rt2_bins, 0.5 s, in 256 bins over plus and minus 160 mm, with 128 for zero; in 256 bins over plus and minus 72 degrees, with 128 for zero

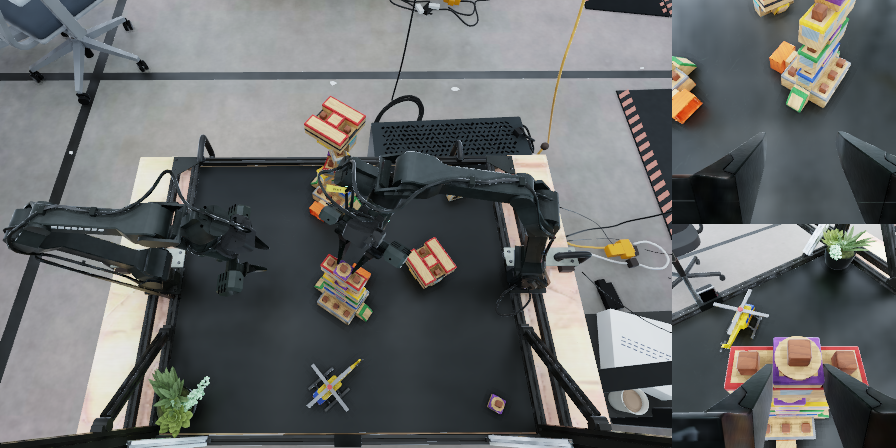R -37 -6 248, -62 44 -65, 58 82 1, 31. L -4 180 190, -1 -70 -71, -100 1 0, 45. Camera -295 17 1010, 41 0 -91, 0 -100 0

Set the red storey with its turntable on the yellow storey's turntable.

0 126 127 117 128 128 128 255 128 128 128 128 128 128 108
